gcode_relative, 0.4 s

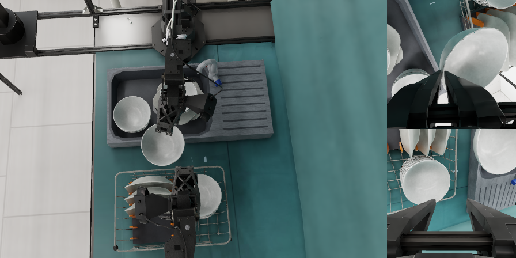R 4 -156 290, 2 39 -92, 0 92 39, 42. L -35 45 240, -10 -28 -96, -30 -91 30, 3. Camera 14 -285 1275, 2 29 -96, 100 -6 0

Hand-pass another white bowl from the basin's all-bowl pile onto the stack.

T1 G91 G1 X-2.9 Y14.2 Z-6.6 A0.1 B-0.1 C0.6 S42.7
T2 G91 G1 X17.5 Y-24.8 Z12.3 A-0.7 B0.3 C12.3 S0.0
